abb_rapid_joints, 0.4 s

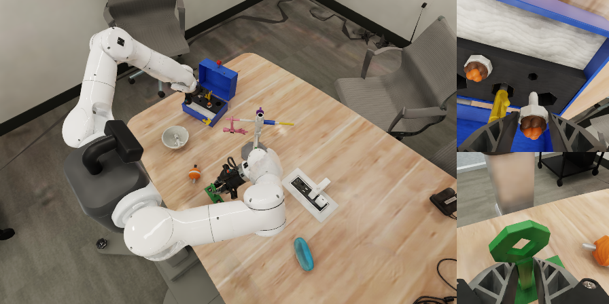R joints 5 -62 -42 -82 51 -40 74, 258 -71 115, -72 30 -63, 39 92 -1, 14. L joints -34 -51 80 -91 9 3 -28, 508 409 116, 41 29 -86, -58 81 0, 26. Camera 44 -447 1146, 31 41 -86, 79 -61 0
T_ROB_R: MoveAbsJ [5.0,-62.1,-41.7,-82.2,50.9,-40.3,74.2], vmax, fine, tool0;
T_ROB_R: g_MoveTo 13.9;
T_ROB_L: MoveAbsJ [-33.5,-51.2,79.8,-91.4,8.5,2.6,-28.1], vmax, fine, tool0;
T_ROB_L: g_MoveTo 26.0;

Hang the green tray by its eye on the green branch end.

T_ROB_R: MoveAbsJ [5.5,-61.5,-41.6,-83.2,52.8,-37.1,72.7], vmax, fine, tool0;
T_ROB_R: g_MoveTo 7.2;
T_ROB_L: g_MoveTo 19.4;
